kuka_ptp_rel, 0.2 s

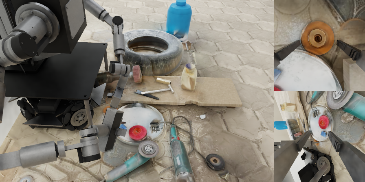R joints 112 -29 -126 -98 100 55 30, 310 -290 201, 25 67 -70, -24 -66 -71, 45. L joints 27 115 36 -47 -107 63 114, 209 8 29, -32 3 -95, 8 100 0, 91. Camera 418 -939 970, -5 76 -64, 100 7 0

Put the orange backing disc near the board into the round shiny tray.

R: GRIP(45.4)
L: PTP_REL {A1 0.46, A2 0.22, A3 0.12, A4 0.93, A5 -0.10, A6 0.08, A7 0.57}
L: GRIP(92.0)
